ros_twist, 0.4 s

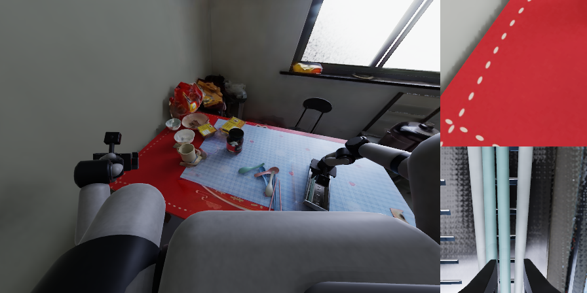R 437 -430 29, 0 0 -100, 53 85 0, 14. L 410 468 200, 70 33 -63, 25 -94 -22, 89. Base. Camera 61 59 627, 71 1 -71, 1 -100 0

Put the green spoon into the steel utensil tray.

right_twist: {linear: {x: 0.004, y: 0.011, z: 0.103}, angular: {x: 0.01, y: -0.01, z: -0.02}}
right_gripper: {position: 0.027}
left_twist: {linear: {x: 0.000, y: 0.000, z: 0.000}, angular: {x: 0.00, y: 0.00, z: 0.00}}
left_gripper: {position: 0.089}
cmd_vel: {linear: {x: 0.000, y: 0.000}, angular: {z: 0.000}}
